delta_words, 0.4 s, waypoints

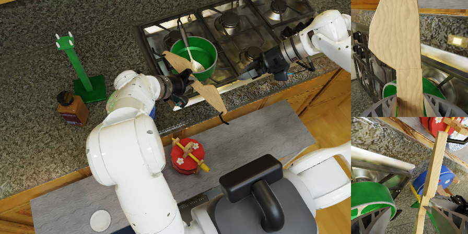R 230 754 556, -72 70 0, -41 -43 -81, 41. L 66 808 557, 61 62 50, -57 78 -27, 28. Camera 977, 0 89 46, 100 0 0

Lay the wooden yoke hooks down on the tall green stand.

R right 0 tipaway 0 open 1 L right 65 up 7 away 8 tipnear 1 ccw 13 tipright 17 close 11
